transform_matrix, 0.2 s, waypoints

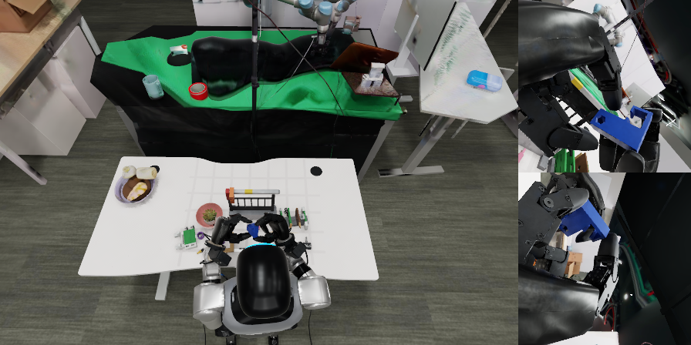R 218 -2 282, -26 90 36, 69 -9 72, 46, tips -10 56 129, 0 108 126, -44 50 62. L 237 25 249, 5 -98 -20, -60 13 -79, 37, tips -15 -64 127, -16 -112 126, -52 -47 58. Camera -146 11 1138, 57 -3 -82, -7 -100 -1
right matrix: -0.676 0.692 -0.256 0.218 -0.432 -0.090 0.898 -0.002 0.598 0.717 0.359 0.282; gripper: 0.046; thumb: -0.010 0.056 0.129; index: 0.000 0.108 0.126; middle: -0.044 0.050 0.062
left matrix: -0.797 -0.602 0.046 0.237 -0.157 0.132 -0.979 0.025 0.583 -0.787 -0.200 0.249; gripper: 0.037; thumb: -0.015 -0.064 0.127; index: -0.016 -0.112 0.126; middle: -0.052 -0.047 0.058

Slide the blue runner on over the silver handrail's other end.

right matrix: -0.676 0.692 -0.255 0.218 -0.432 -0.091 0.897 -0.002 0.597 0.716 0.361 0.282; gripper: 0.000; thumb: -0.010 0.055 0.129
left matrix: -0.795 -0.605 0.047 0.239 -0.160 0.135 -0.978 0.019 0.585 -0.785 -0.204 0.246; gripper: 0.035
